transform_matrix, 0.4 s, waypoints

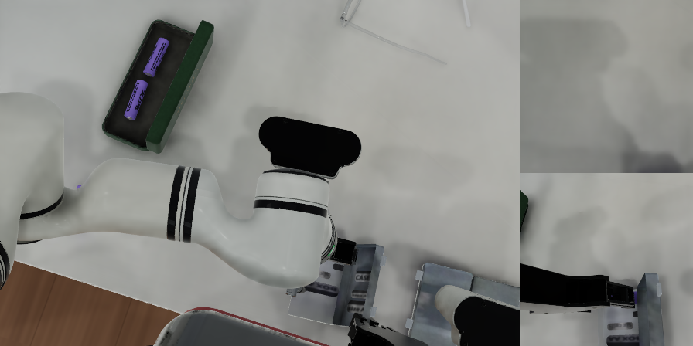R 180 -79 59, 32 46 -83, 6 -88 -46, 9. L 252 -7 36, 10 -10 -99, 4 -99 11, 54. Camera 96 16 1017, 22 6 -97, 28 -96 0
right matrix: 0.947 0.060 0.316 0.180 -0.097 -0.884 0.458 -0.079 0.306 -0.465 -0.831 0.059; gripper: 0.009
left matrix: 0.994 0.041 0.099 0.252 0.051 -0.993 -0.102 -0.007 0.094 0.106 -0.990 0.036; gripper: 0.054

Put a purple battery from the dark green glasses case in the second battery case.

right matrix: 0.947 0.061 0.314 0.180 -0.096 -0.884 0.459 -0.079 0.306 -0.464 -0.831 0.059; gripper: 0.003
left matrix: 0.994 -0.060 0.086 0.265 -0.051 -0.994 -0.099 0.040 0.092 0.094 -0.991 0.074
